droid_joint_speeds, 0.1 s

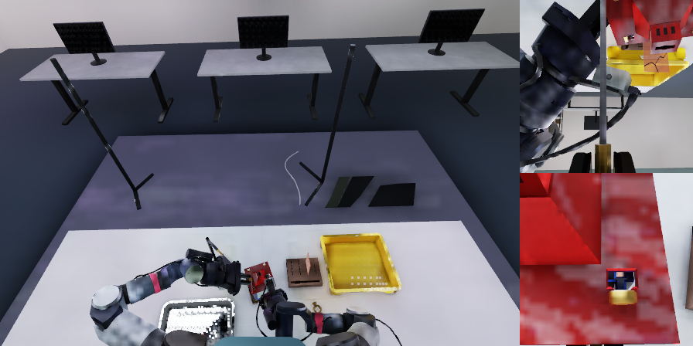R joints -45 -37 69 -120 8 78 -18, 303 -31 102, 61 20 -77, 32 -95 0, 7. L joints -62 85 -54 -126 119 32 -37, 296 60 297, 5 -82 -57, 100 6 -1, 11. Camera -84 -27 1337, 69 3 -73, 1 -100 -3

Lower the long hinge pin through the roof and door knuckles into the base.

[0.00, 0.00, 0.00, 0.00, 0.00, 0.00, 0.00, 1.00, 0.04, -0.03, -0.01, 0.03, -0.01, -0.01, 0.05, 1.00]
